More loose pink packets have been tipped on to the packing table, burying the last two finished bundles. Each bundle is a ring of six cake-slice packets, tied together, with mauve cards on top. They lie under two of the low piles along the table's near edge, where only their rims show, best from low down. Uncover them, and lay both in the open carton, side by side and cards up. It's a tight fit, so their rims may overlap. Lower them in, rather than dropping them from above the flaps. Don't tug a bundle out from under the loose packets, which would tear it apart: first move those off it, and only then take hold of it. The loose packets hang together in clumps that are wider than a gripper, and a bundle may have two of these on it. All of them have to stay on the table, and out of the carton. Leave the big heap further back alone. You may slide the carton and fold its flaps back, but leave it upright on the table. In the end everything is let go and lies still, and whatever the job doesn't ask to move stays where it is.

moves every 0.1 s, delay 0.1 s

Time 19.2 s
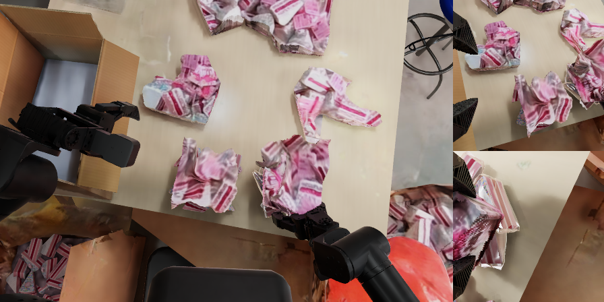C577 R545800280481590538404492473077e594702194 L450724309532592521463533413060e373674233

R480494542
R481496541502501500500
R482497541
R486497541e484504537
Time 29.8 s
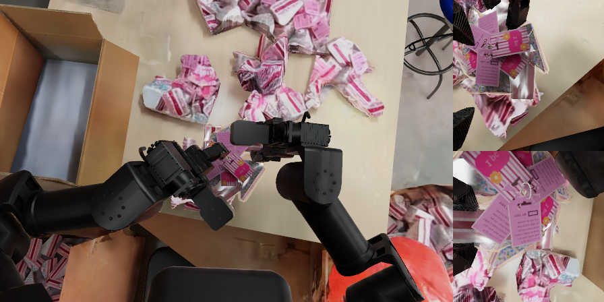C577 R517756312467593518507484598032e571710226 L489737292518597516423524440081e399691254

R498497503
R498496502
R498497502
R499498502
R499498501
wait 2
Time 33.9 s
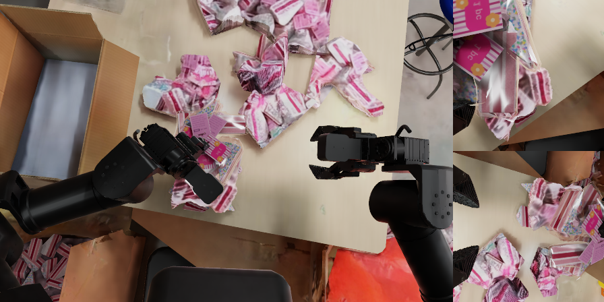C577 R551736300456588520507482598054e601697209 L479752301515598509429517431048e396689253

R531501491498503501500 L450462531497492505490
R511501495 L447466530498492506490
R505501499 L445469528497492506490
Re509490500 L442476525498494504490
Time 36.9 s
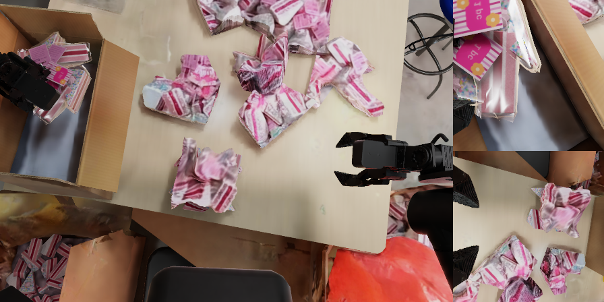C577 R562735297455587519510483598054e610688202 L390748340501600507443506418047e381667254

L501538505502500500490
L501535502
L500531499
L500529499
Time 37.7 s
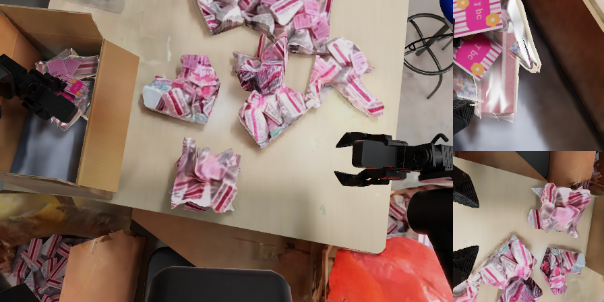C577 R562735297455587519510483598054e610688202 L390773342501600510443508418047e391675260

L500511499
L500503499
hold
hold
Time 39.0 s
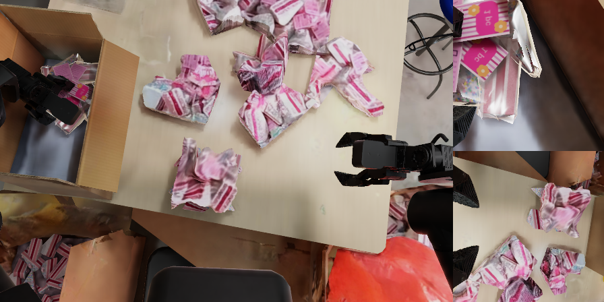C577 R562735297455587519510483598054e610688202 L391775342501599510444509418070e391676260

L498459495
L501450495
L504447493500499500500
L510441489
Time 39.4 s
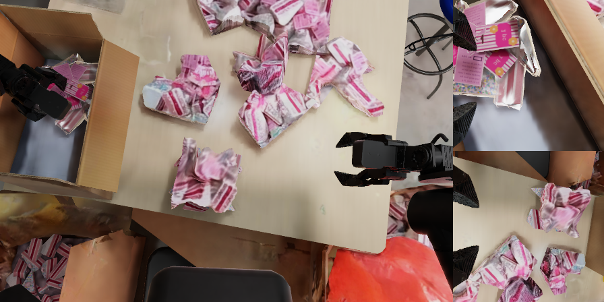C577 R562735297455587519510483598054e610688202 L391758340501600510444509417070e382671253

L515436487501498500500
L529448481500496498500e484489479
L542462477499494496500e489495482
L556486470498494493500
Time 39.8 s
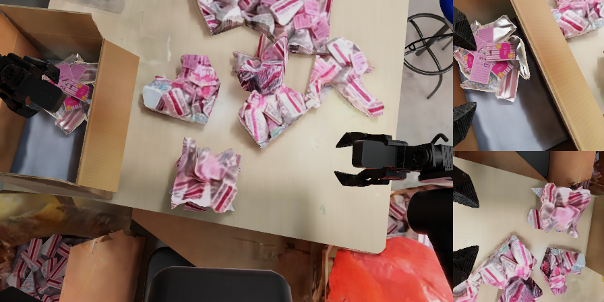C577 R562735297455587519510483598054e610688202 L399735334503600509450509414070e375665246

L560499468498493493500
L563508465497493493494
L565508465497493492494
L564513465497493492492
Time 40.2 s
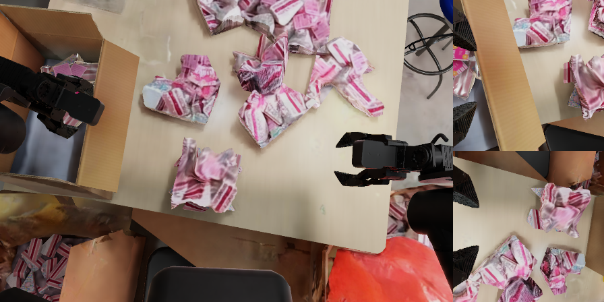C577 R562735297455587519510483598054e610688202 L423734321512599507462511408068e374667242

L563518465497493492494
L553535465497493496500
L545548466497492501500e524542499
L532560467496493504500e527543497
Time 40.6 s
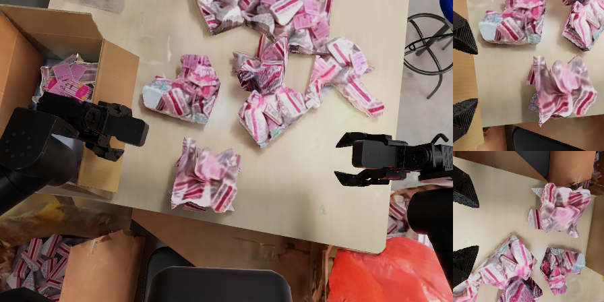C577 R562735297455587519510483598054e610688202 L444743310517598507475512404061e378677241

L525566469496494504500
L514564475497494505500
L513560477497494505500
L508542483498496504500
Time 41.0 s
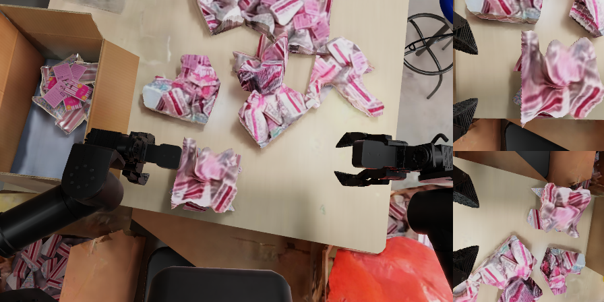C577 R562735297455587519510483598054e610688202 L452767300510599506483508402061e388691240

L506527487498498502500
L501512495
L500505497
hold
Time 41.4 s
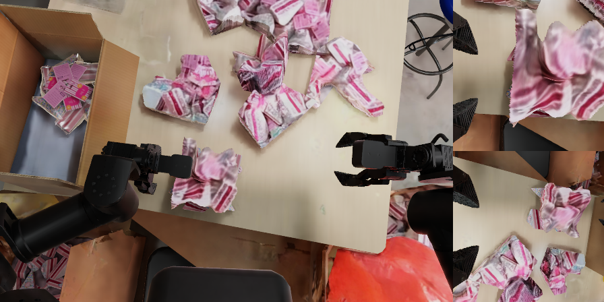C577 R562735297455587519510483598054e610688202 L454777297507600505486506401061e393696239

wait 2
L501508499
L503515498500501501500
L507529496500502502500
L510539496500503502500
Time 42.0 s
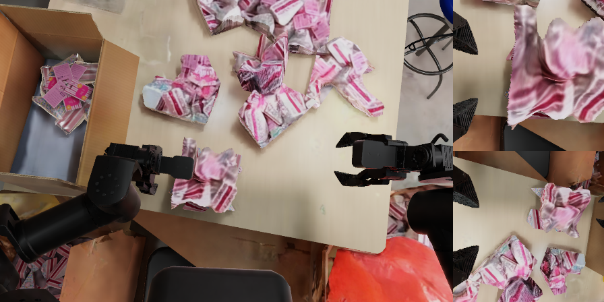C577 R562735297455587519510483598054e610688202 L455781297507600506485507401061e395697239

L520532494
L528519495
L537506497
L538501498
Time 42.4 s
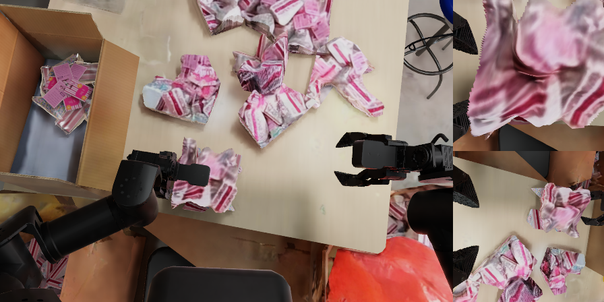C577 R562735297455587519510483598054e610688202 L464791295505600505483506402061e403703240

L542499498
L544499497
L545499497500501498500
L544498498
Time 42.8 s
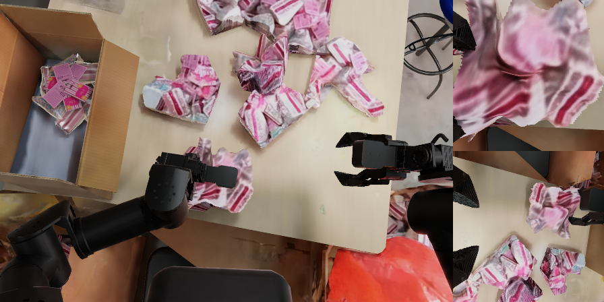C577 R562735297455587519510483598054e610688202 L480791294506600505483506402061e416707243

L543502498499500496500
L544505497499501494500e530509495
L540511498499500493500e526509491
L540516495499500492500
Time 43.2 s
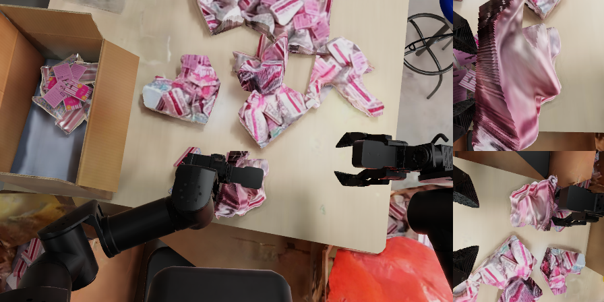C577 R562735297455587519510483598054e610688202 L497793293512599505483507402061e428710244

L536517495499500493500
L534517495499500493500
L527512497499500495500
L519507497499500497500
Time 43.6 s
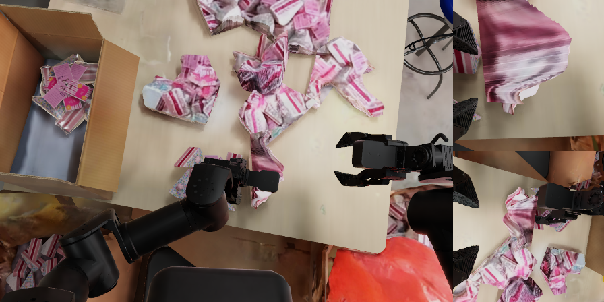C577 R562735297455587519510483598054e610688202 L512799292522597504483508402061e436712241

L511502499
L504501500e500498505
Le498498505
L498499502
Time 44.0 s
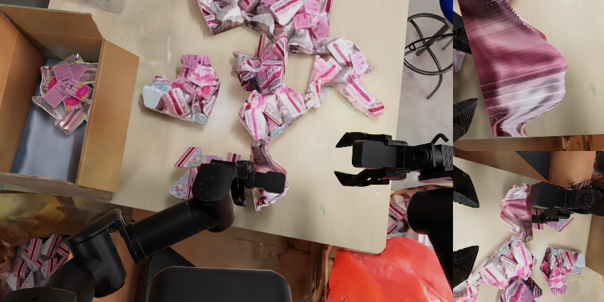C577 R562735297455587519510483598054e610688202 L516800291525597503483507402061e439712241

L498500501
hold
hold
hold
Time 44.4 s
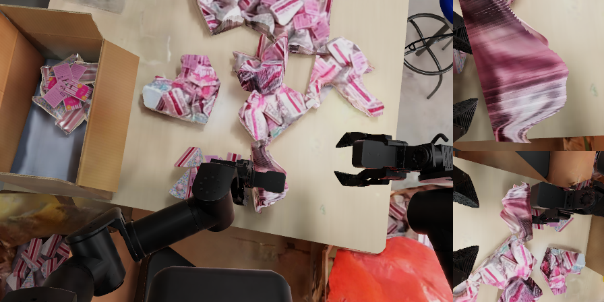C577 R562735297455587519510483598054e610688202 L516800291524597503483508402061e439712242

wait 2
L497494500
L494488499499499500500
L486477498
L479469498498498499500
L466472491498498499508
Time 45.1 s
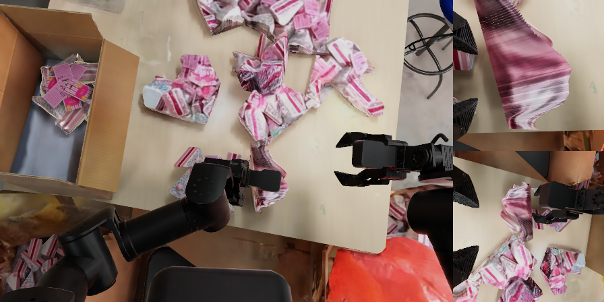C577 R562735297455587519510483598054e610688202 L512794290524597501484505401061e433712241

L456477486497497499508
L453485480496497499513
L456488482497497499510
L468492486498498500509
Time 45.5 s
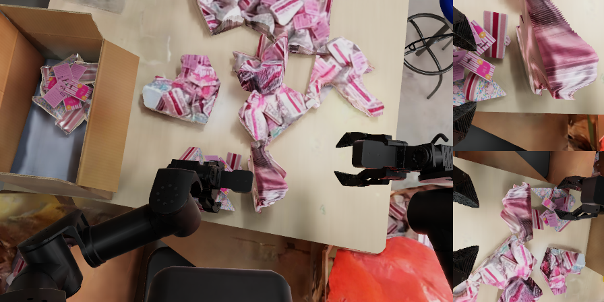C577 R562735297455587519510483598054e610688202 L495785285525597498488502401071e418710238

L479495491499499500505
L492497495
L497500498
hold
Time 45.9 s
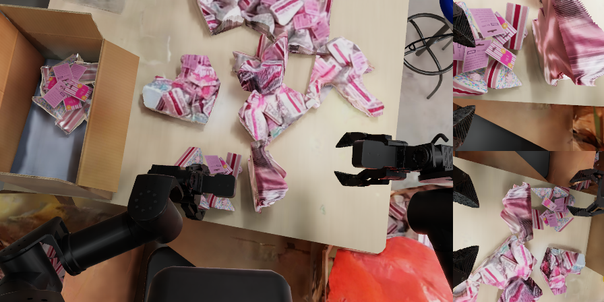C577 R562735297455587519510483598054e610688202 L487784282525597497489500401077e410708235

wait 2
L503506500
L506513501
L511526500499498500500
L514535501
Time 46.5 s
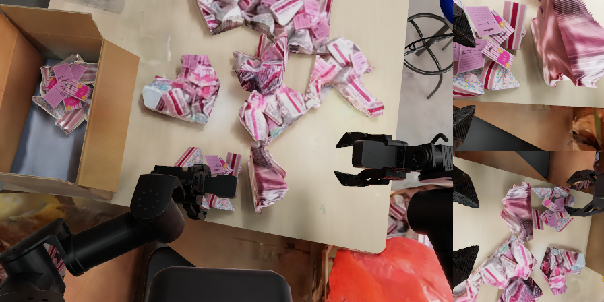C577 R562735297455587519510483598054e610688202 L489788282525597498490501401077e412709234

L513536498
L509533499500499501500
L508530499
L508530497
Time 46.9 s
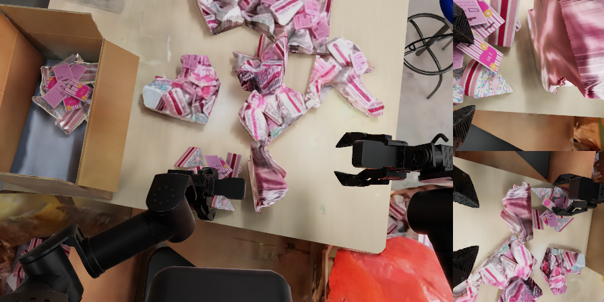C577 R562735297455587519510483598054e610688202 L493801283525597499491501400077e419712233

L506525498
L504519498
L502510500499500500460
L501503500499500500460
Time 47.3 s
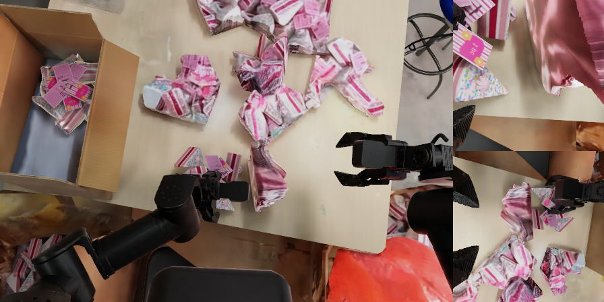C577 R562735297455587519510483598054e610688202 L496810282525597498491500400074e424714232

L500500502500500500460
L501499501500500500460
L501499501500500500460
L501499501501500500460
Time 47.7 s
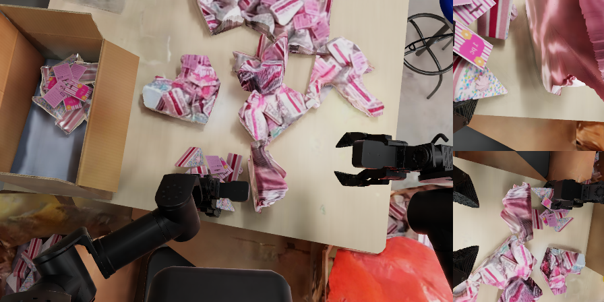C577 R562735297455587519510483598054e610688202 L496811281525597497491499400044e425714233

L501500501501500500460
L501500501500500500460
hold
hold
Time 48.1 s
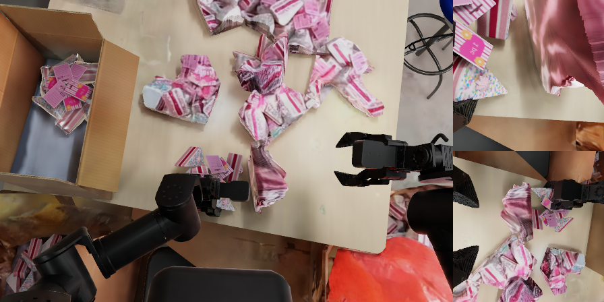C577 R562735297455587519510483598054e610688202 L496810282525597497491500400043e425714233

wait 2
L498493500
L496486501
L492469503501500500490
L489456505502500499490
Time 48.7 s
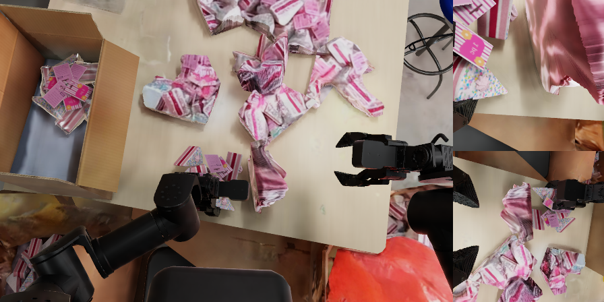C577 R562735297455587519510483598054e610688202 L495806282524597497491499400043e422713233

L489448507
L488446507
L488444509503500498490
L488445508503500498490
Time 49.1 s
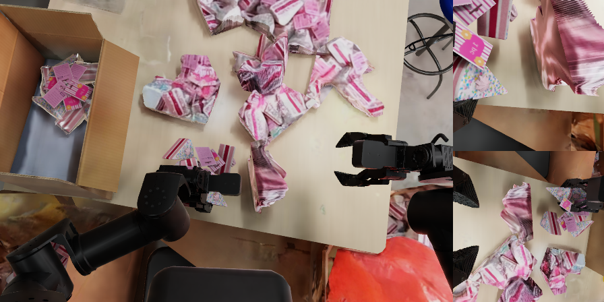C577 R562735297455587519510483598054e610688202 L490787283525597498491501400043e413710235

L485446508
L484446512502500499490
L480444516504499498490
L477441519505498496490
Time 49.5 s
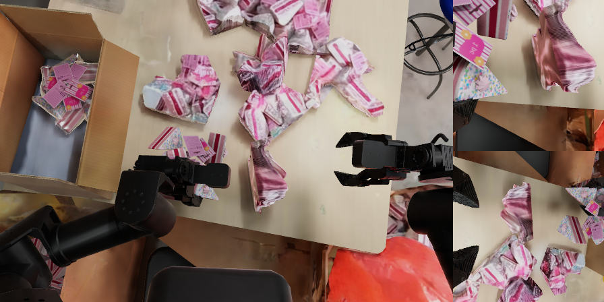C577 R562735297455587519510483598054e610688202 L483766286527596500492502400043e404704240

L474440522506498496490
L472441523506498496490
L468445523506497496490
L463448523506497497490
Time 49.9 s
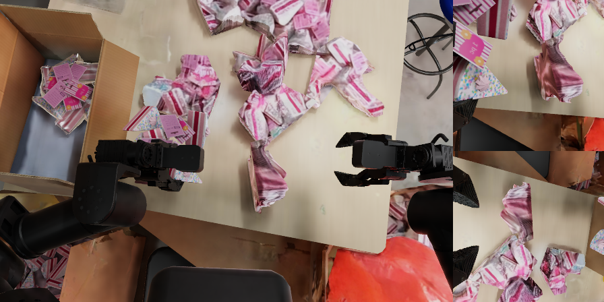C577 R562735297455587519510483598054e610688202 L473743293532594506495509401043e394695241

L454459520502498499490
L448469519500498501490
L441482517499497502490e468468484
L439491514498498503490e469466481
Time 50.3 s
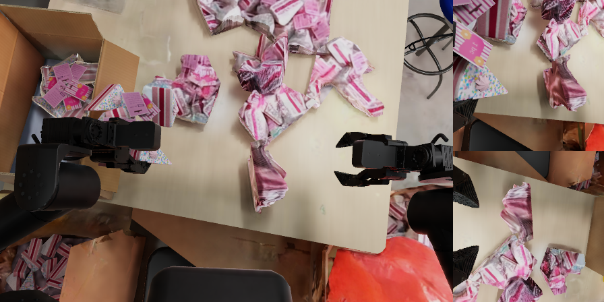C577 R562735297455587519510483598054e610688202 L456729301534594508497510401042e383686238

L436496513497498504490
L437498512497498503490
L437499511497498503490
L436499510496498504490e484470488
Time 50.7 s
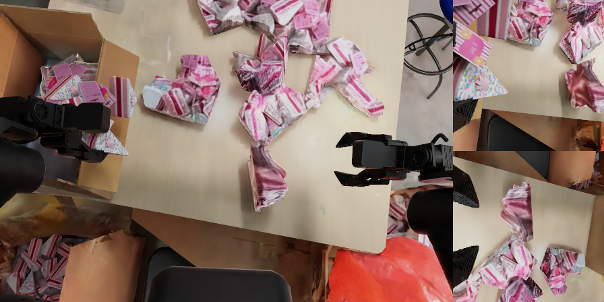C577 R562735297455587519510483598054e610688202 L432727306530595505497506400042e373675231

L440499509496498504490e486470493
L442498510497498504490
L459499506498499502490
L473499504
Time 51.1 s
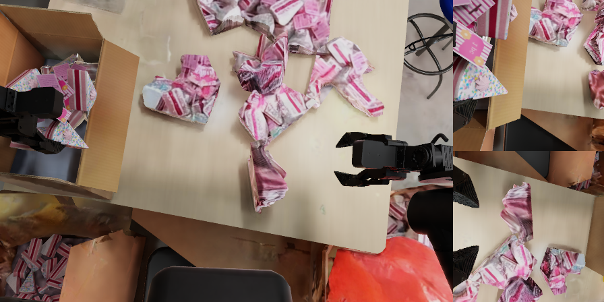C577 R562735297455587519510483598054e610688202 L410727310526596501499501400042e368665228

L488499501
L495499500e498491501
Le498492502
L498499500
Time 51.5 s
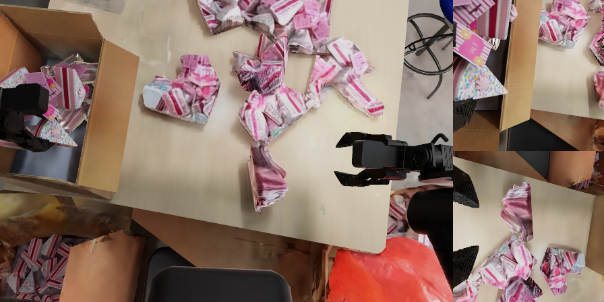C577 R562735297455587519510483598054e610688202 L405727310526596500499500400042e368663227

hold
hold
hold
hold
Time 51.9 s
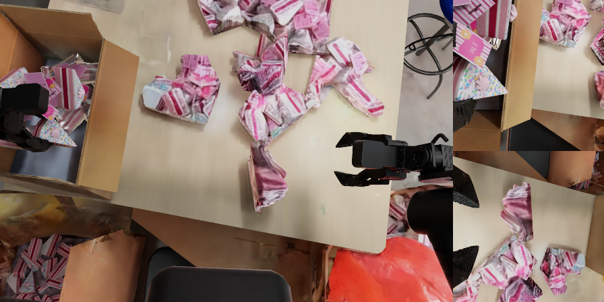C577 R562735297455587519510483598054e610688202 L405727310526597500499500400042e367663227

L496503495499500501490
L492506491
L491517486495500501490
L491527482493500501490e499496498
L494534482492500501490
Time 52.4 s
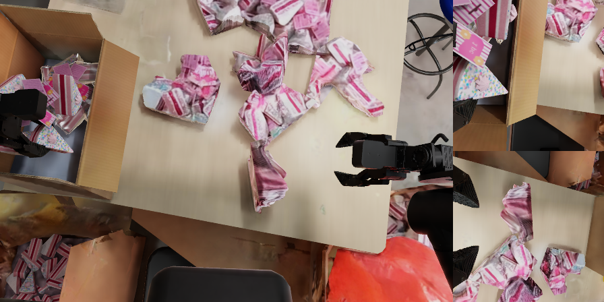C577 R562735297455587519510483598054e610688202 L402731307525597496499497400042e367662226

L496536483491500501490
L499537485490500501490
L500537488490499500490
L502532493494499500490
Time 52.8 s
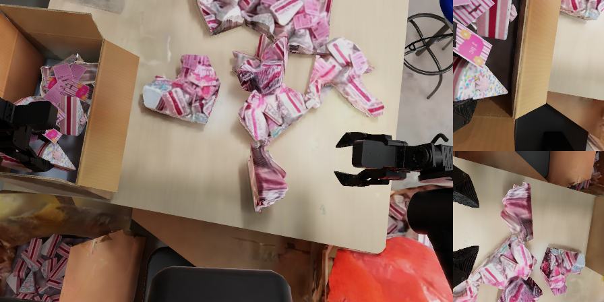C577 R562735297455587519510483598054e610688202 L400746300523596484499483401042e369666228

L501528497497500500490
L501525498
L501526498e505508504
L501526499e505508504
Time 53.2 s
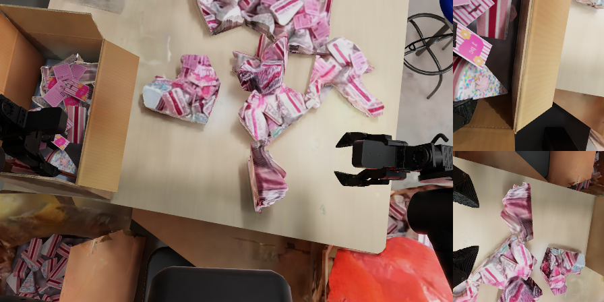C577 R562735297455587519510483598054e610688202 L400757298522595480499479402042e372673230

L501525499
L502522499
L501518499
L501510500
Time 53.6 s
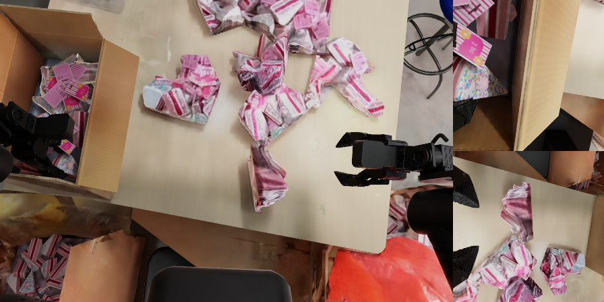C577 R562735297455587519510483598054e610688202 L400766298522595479499479402042e374677231

L501503500
hold
hold
hold
L501501500500500500525
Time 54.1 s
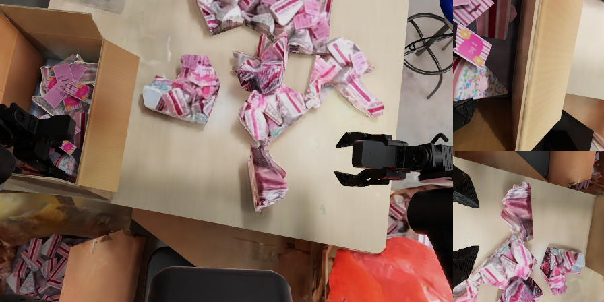C577 R562735297455587519510483598054e610688202 L400768298522595479499479402042e375678231

L501501501500500500525
L501501501500500500522
L500502501500500500510
L498495502
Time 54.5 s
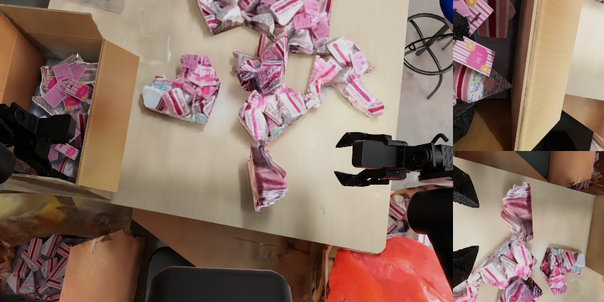C577 R562735297455587519510483598054e610688202 L401767299523595480499479402064e375678231

L497488503
L494475506
L491466508
L490462512
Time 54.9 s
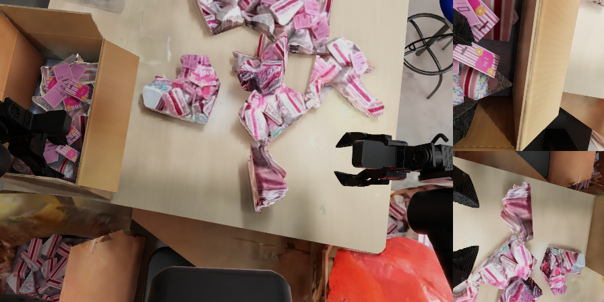C577 R562735297455587519510483598054e610688202 L399761299523595479499479402066e374675232

L490462514
L490455521500499500510
L489448529501499500510e500484520
L490449532502499500515e502484522
